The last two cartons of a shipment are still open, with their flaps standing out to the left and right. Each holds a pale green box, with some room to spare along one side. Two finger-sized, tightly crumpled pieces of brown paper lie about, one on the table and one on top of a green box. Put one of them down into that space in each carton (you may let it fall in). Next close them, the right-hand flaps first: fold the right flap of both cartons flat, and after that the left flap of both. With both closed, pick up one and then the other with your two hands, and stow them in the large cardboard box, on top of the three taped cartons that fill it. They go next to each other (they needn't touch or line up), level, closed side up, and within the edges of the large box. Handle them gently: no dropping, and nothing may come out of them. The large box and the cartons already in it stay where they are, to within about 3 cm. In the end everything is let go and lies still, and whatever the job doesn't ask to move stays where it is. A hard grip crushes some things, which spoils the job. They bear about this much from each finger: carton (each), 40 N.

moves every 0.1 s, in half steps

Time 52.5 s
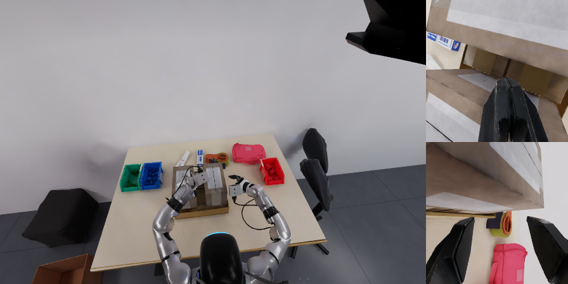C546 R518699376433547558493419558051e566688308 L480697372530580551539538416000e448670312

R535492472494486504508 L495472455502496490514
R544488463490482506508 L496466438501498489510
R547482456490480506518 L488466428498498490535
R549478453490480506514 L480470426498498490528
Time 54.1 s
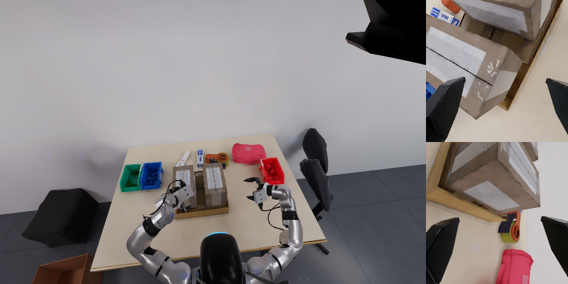C546 R537690359419548534482424562080e573684301 L466686347532578554549535420081e431667296

R509494491 L499502488
R504496495 L503504495
L501504498
hold
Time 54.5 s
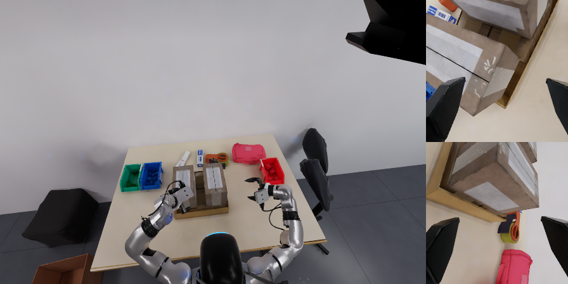C546 R537689359419547534481424562080e573683301 L466686346532579553549534420081e431666294

hold
hold
hold
hold
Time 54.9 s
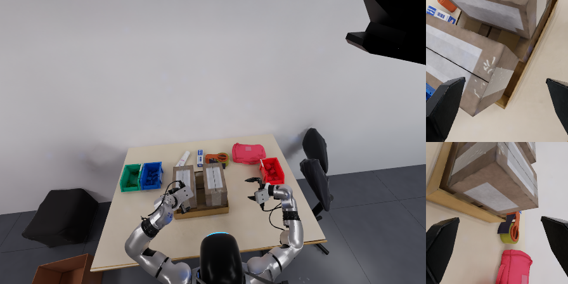C546 R537689359418547534482424562080e573683301 L466686346533579552549533419081e431666294

hold
hold
hold
hold
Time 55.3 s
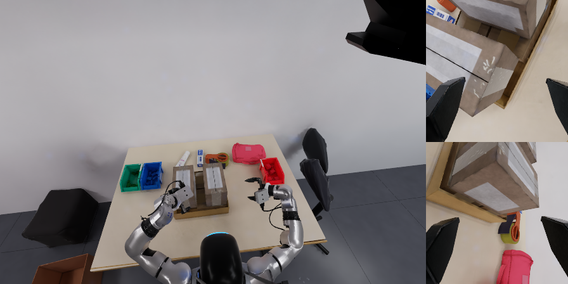C546 R537689359418547534482424562080e573683301 L466686346533579552549532419081e431666294

hold
hold
hold
hold
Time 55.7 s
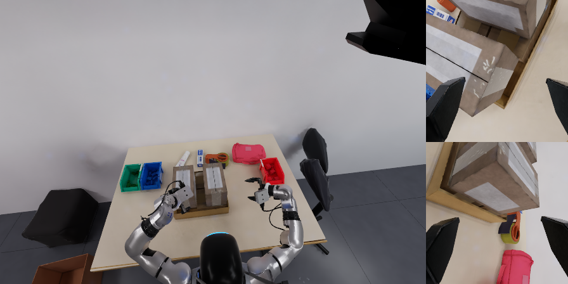C546 R537689359418547533482424562080e573683301 L466686346533579552549532419081e431666294

hold
hold
hold
hold
